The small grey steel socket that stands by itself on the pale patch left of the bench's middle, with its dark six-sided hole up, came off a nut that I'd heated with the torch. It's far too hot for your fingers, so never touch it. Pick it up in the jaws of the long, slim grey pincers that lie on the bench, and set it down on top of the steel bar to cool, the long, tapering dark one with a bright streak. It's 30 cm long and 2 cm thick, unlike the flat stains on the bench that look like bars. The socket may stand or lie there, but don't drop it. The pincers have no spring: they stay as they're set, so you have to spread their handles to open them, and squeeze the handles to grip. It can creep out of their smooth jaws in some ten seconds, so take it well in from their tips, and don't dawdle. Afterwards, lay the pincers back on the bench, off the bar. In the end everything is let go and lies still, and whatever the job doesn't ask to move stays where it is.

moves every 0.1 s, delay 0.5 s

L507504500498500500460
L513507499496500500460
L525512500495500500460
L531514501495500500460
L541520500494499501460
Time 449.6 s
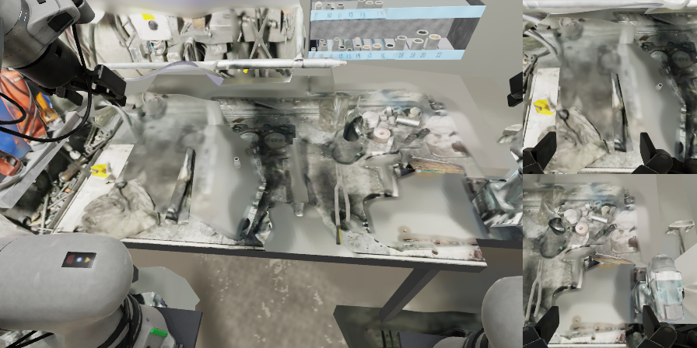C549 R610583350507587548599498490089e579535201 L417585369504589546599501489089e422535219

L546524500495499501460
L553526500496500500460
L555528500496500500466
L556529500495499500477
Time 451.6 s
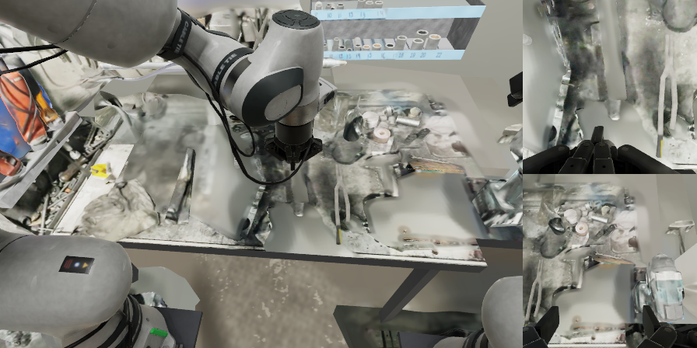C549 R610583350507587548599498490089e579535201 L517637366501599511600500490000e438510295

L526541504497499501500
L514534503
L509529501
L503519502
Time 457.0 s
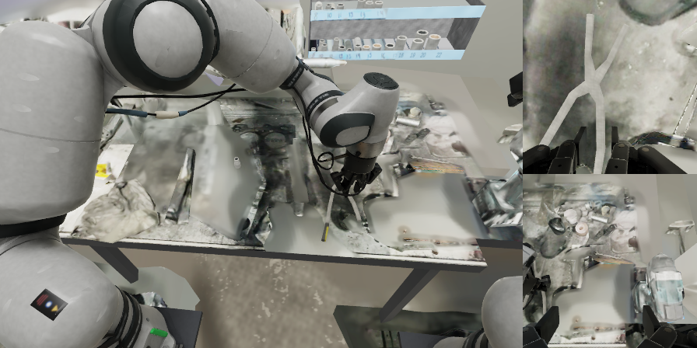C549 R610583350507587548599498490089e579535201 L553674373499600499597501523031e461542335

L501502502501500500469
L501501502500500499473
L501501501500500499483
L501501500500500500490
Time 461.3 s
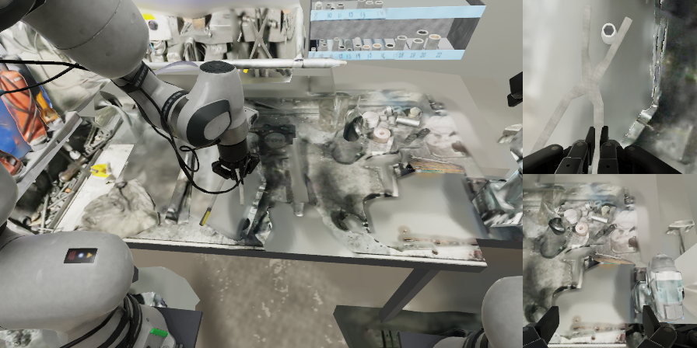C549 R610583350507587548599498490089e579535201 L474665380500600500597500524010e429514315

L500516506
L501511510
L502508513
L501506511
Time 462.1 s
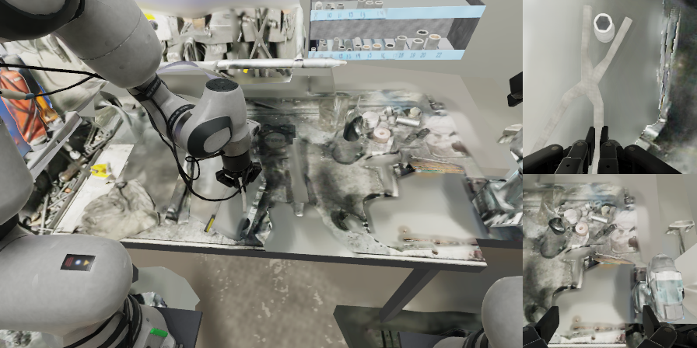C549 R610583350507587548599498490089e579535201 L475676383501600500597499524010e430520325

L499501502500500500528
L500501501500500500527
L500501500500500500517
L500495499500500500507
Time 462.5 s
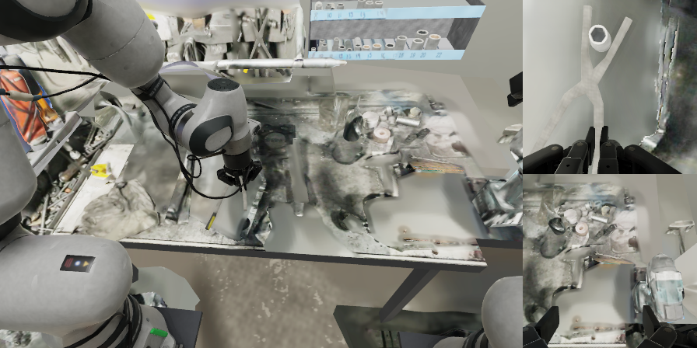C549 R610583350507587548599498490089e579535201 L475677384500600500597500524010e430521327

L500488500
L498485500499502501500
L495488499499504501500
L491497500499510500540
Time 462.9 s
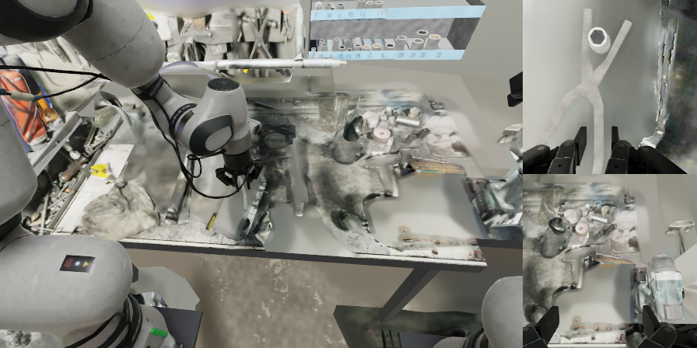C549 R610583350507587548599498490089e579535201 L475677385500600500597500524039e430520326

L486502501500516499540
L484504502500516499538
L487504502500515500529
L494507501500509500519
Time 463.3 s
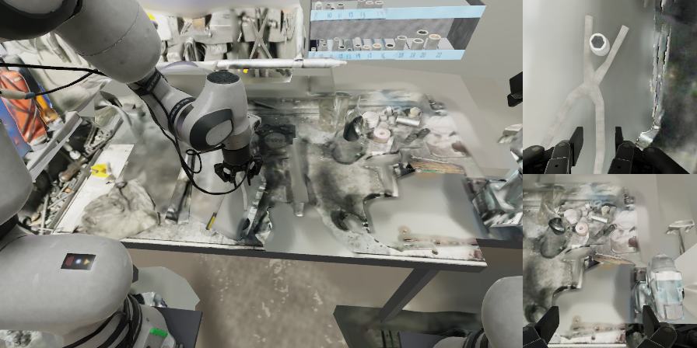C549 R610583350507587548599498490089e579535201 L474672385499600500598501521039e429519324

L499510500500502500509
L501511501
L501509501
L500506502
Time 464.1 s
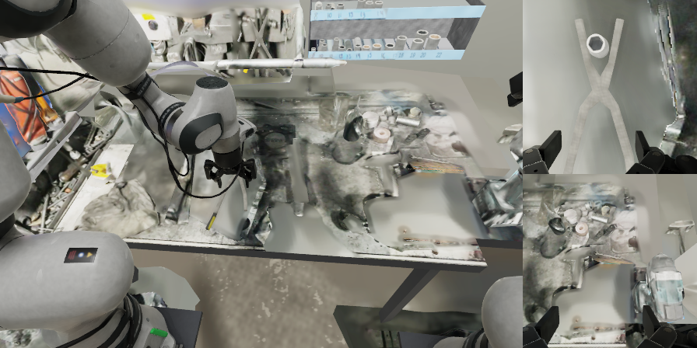C549 R610583350507587548599498490089e579535201 L468677386500600499600500496081e426520327

L500501501500500500460
L500501501500500500460
L500501500500500500460
L500502499500500500460
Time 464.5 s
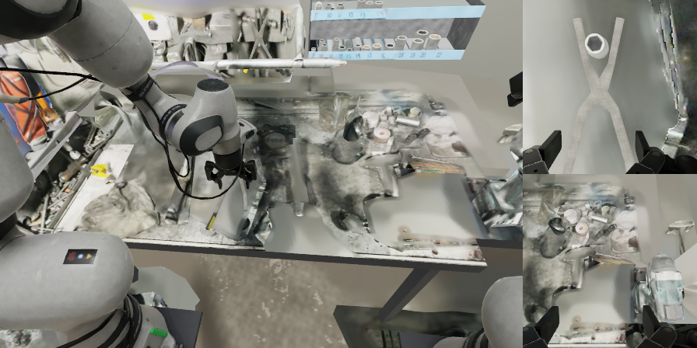C549 R610583350507587548599498490089e579535201 L468678386500600499600500496081e426521328

L500502499500500500460
L500503499500500500460
L500503499500500500460
L500499499
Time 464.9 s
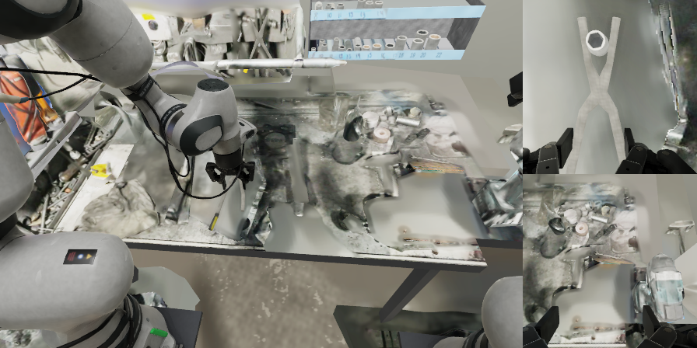C549 R610583350507587548599498490089e579535201 L468678386500600500600500496057e426521328

L500495499
L500487498
L499479499
L499477499
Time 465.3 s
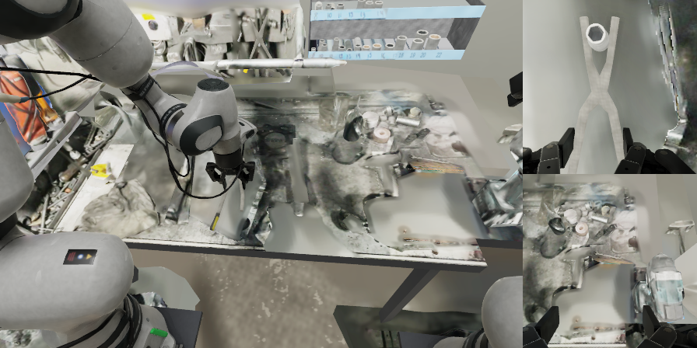C549 R610583350507587548599498490089e579535201 L468678386500600500600500496056e426521328

L500481499
L500487499
L499490499
L499494499
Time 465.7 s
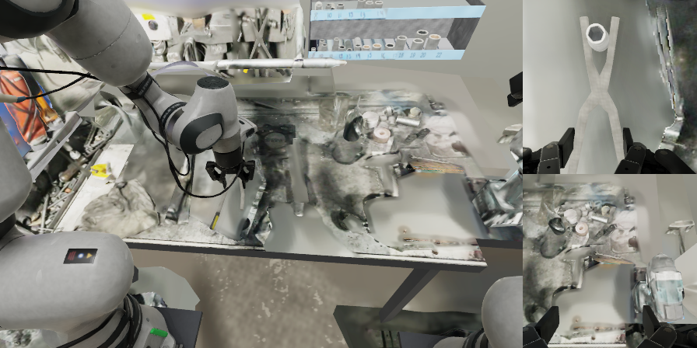C549 R610583350507587548599498490089e579535201 L468674386500600500600500496056e426519325

L500497499
hold
hold
hold
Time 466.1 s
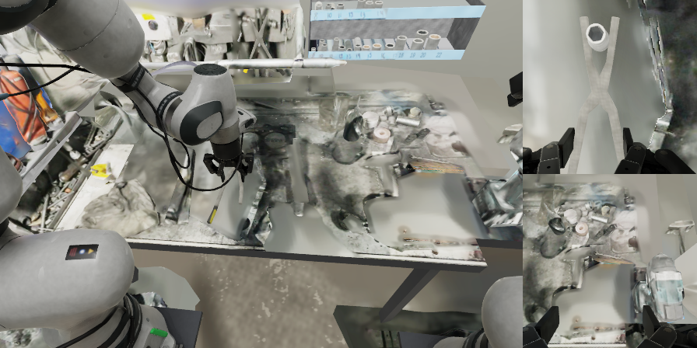C549 R610583350507587548599498490089e579535201 L468668386500600500600500496056e426516320

L495496497
L489494495
L480491490500498500490
L475490488
L467491484
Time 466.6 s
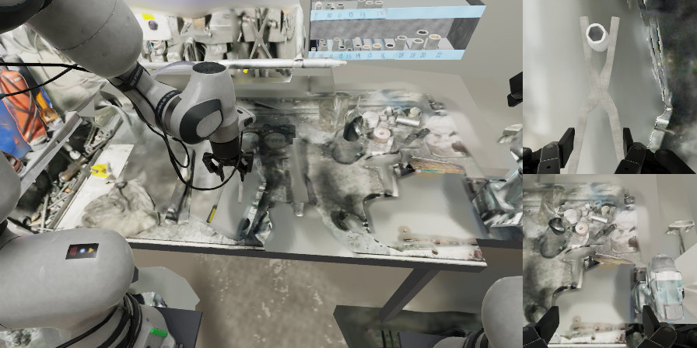C549 R610583350507587548599498490089e579535201 L468667386500600500600500496056e426515318

L461493482501499499490
L455497478500498499490
L453500477
L458505481501499500490
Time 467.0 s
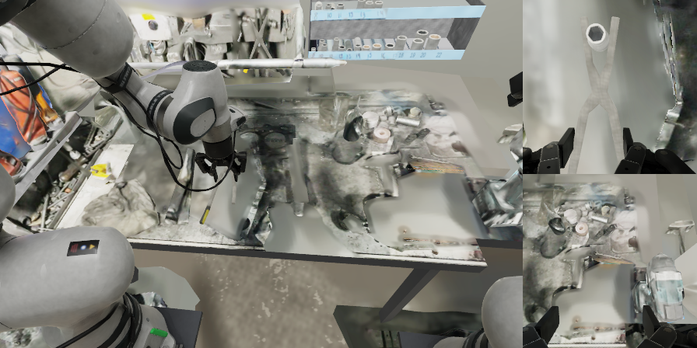C549 R610583350507587548599498490089e579535201 L461664382500600499600500498056e426512312

L463508484
L473512488500499500490
L478512491500498500490
L487510497
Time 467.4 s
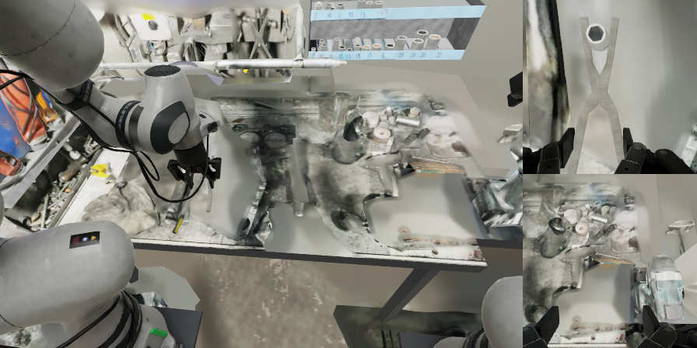C549 R610583350507587548599498490089e579535201 L442663373500600499600500500056e426509302

L492508497
L497503500
hold
hold
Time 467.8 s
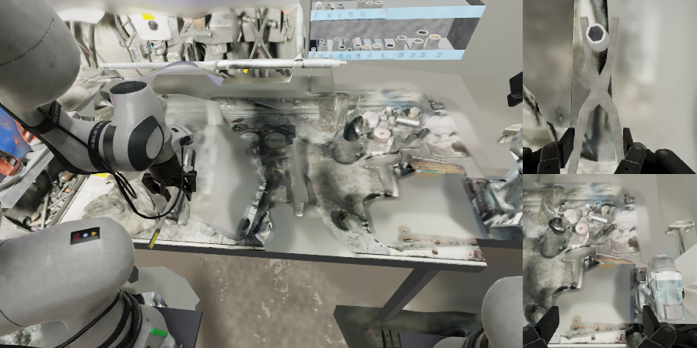C549 R610583350507587548599498490089e579535201 L430667368500600499600500502056e425508300

hold
L501503501
L502505500
L503506500500499500490
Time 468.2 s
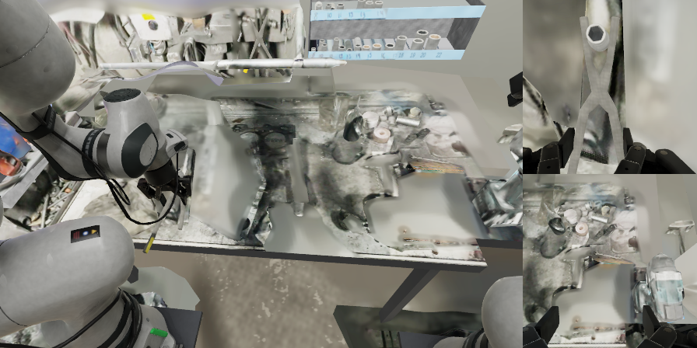C549 R610583350507587548599498490089e579535201 L428669367500600499600500502056e423509302

L502505501
L501505501
L501506501
L501505501
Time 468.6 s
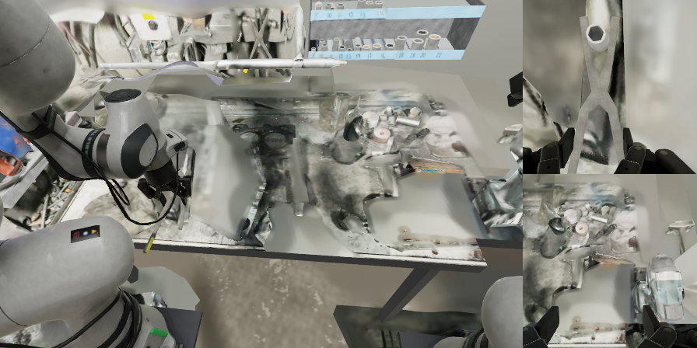C549 R610583350507587548599498490089e579535201 L428670367500600500600500502056e422509303

L501504501
L500504501
L500504500
L501506499
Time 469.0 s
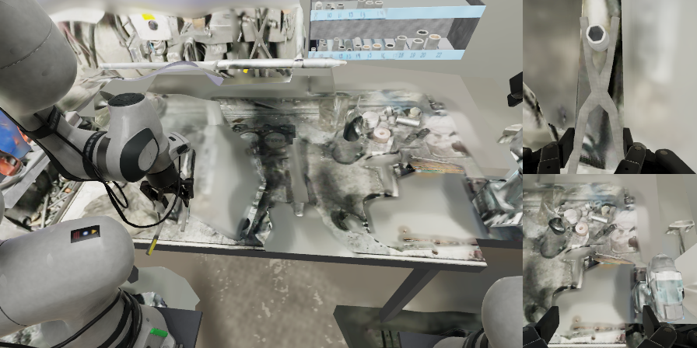C549 R610583350507587548599498490089e579535201 L428672367500600499600500503056e421510306

L500500500
L500500500500500500490
hold
hold
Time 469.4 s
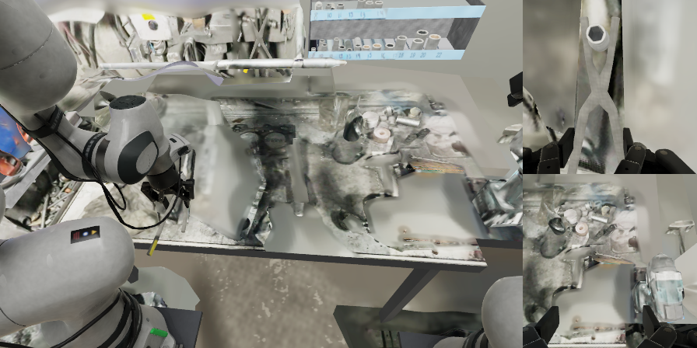C549 R610583350507587548599498490089e579535201 L428673367499600500600501503056e420510307

hold
hold
L500500500500500500514
L500500500500500500513
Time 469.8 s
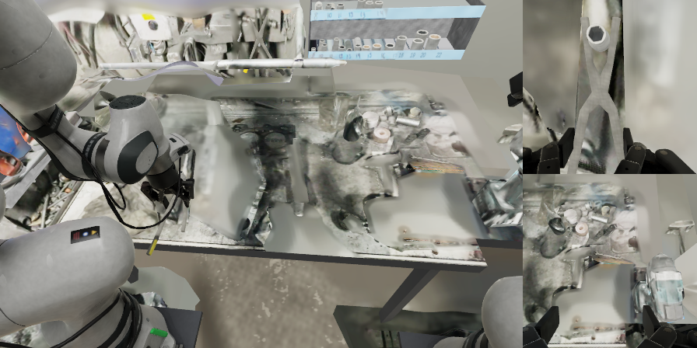C549 R610583350507587548599498490089e579535201 L428673367499600500600501503056e420510307

L500500500500500500513
L500500499500500500507
L500494499
L500487499
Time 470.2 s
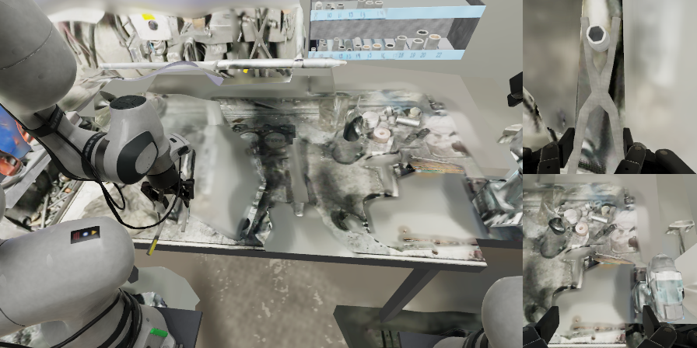C549 R610583350507587548599498490089e579535201 L428673367499600500600501503056e420510307

L500485497499501500500
L500488494499503499500
L500494488499502499460
L501497483500500499460
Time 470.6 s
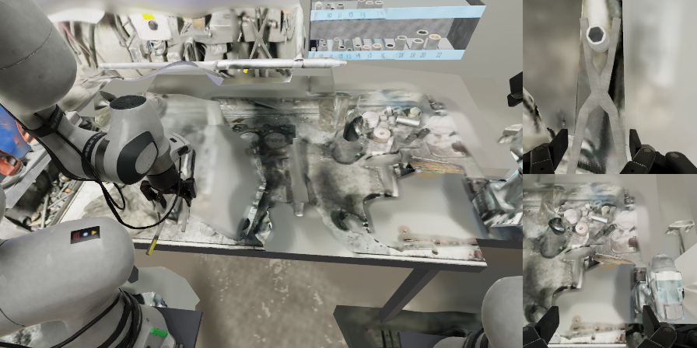C549 R610583350507587548599498490089e579535201 L428672367499600501600501503069e421510306

L501498482500500500460
L501499485500500500460
L500501492500500500460
L500501497500500500465
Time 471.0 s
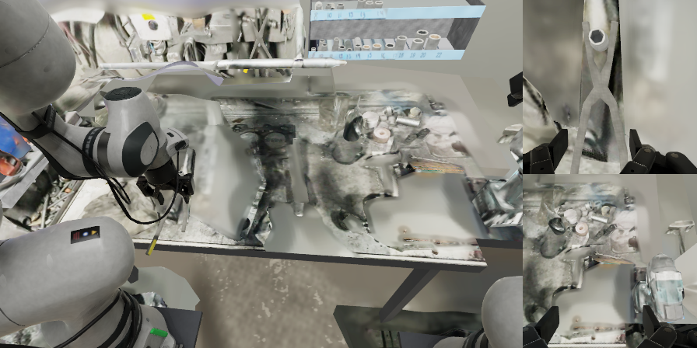C549 R610583350507587548599498490089e579535201 L428667365500600500600500501066e425508299

L500503500500500500476
L500505500500500500486
L500508500
L499510500
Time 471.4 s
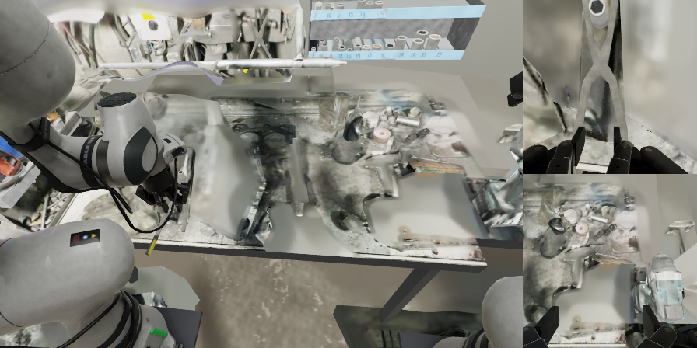C549 R610583350507587548599498490089e579535201 L428667359500600500600500501024e427507294

L500509500
L500508501
L500505501
L500504501
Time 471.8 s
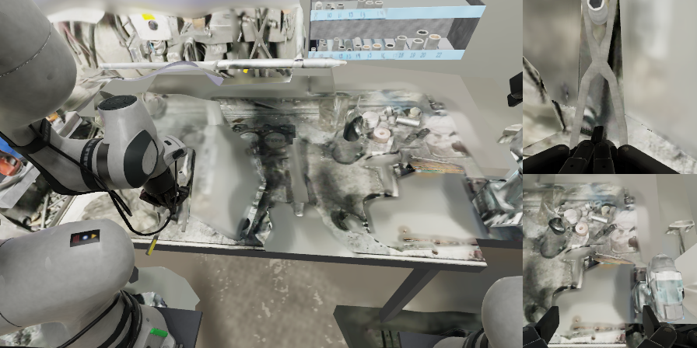C549 R610583350507587548599498490089e579535201 L428669359500600500600500501000e426508296

L500502501500500500516
L500501501500500500516
L500501501500500500525
L500502500500500500515
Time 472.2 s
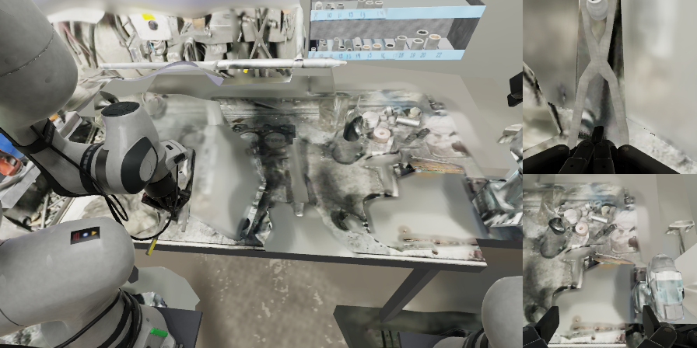C549 R610583350507587548599498490089e579535201 L428671359500600500600500501000e424508300

L500502500500500500516
L499501500500500500509
hold
hold
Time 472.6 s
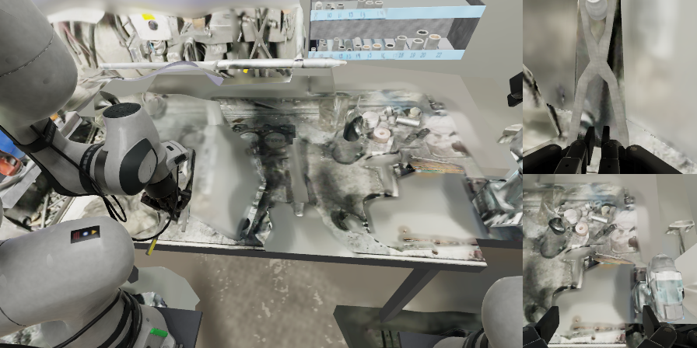C549 R610583350507587548599498490089e579535201 L429672359500600500600500501016e423509301

L500495500
L500489500
L502486501500498500500
L505487502500497500500
